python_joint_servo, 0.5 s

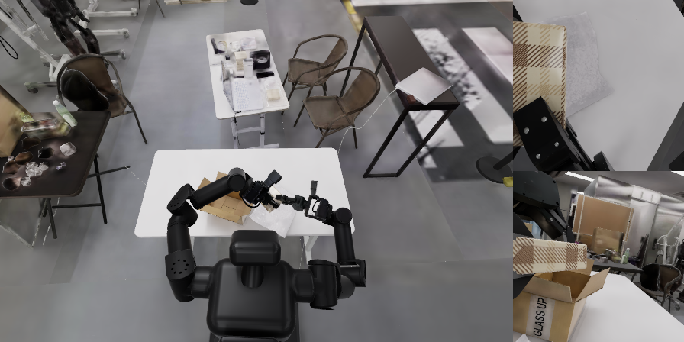R joints -15 -31 1 -94 -124 70 -15, 441 -106 219, 31 94 -15, 16 -20 -97, 25. L joints -73 21 -67 -94 116 68 49, 448 -70 201, 30 -41 -86, -77 -64 4, 93. Camera -178 -25 1359, 56 3 -83, 4 -100 -1
right.servo_j([-0.256, -0.533, 0.021, -1.637, -2.156, 1.219, -0.261])
right.gripper.move(0.025)
left.servo_j([-1.281, 0.372, -1.178, -1.642, 2.020, 1.187, 0.857])
left.gripper.move(0.093)

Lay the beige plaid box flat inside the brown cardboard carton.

right.servo_j([-0.247, -0.538, 0.009, -1.646, -2.149, 1.225, -0.247])
right.gripper.move(0.064)
left.servo_j([-1.283, 0.375, -1.179, -1.645, 2.023, 1.185, 0.860])
left.gripper.move(0.088)
